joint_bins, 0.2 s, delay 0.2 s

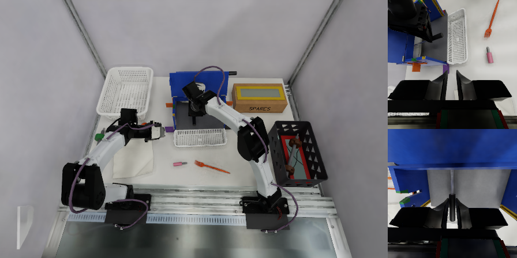R joints 40 127 114 -45 15 34, 422 21 111, 55 14 -82, 7 -99 -12, 17. L joints -7 74 45 -25 52 76, 290 162 137, 27 -83 -48, -91 -6 -41, 20. Camera -171 2 960, 51 2 -86, 3 -100 0

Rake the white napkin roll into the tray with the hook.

132 141 147 108 152 123 0 128 128 128 128 128 128 61
